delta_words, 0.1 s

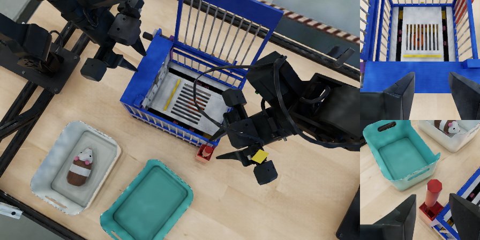R 78 543 69, -67 71 -24, -34 0 94, 30. L -88 520 245, 50 84 -23, -43 1 -90, 34. Camera 732, 0 97 22, 100 0 0

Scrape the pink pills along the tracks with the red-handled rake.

R left 17 down 15 near 6 tipaway 0 close 9 L right 0 tipaway 0 open 1
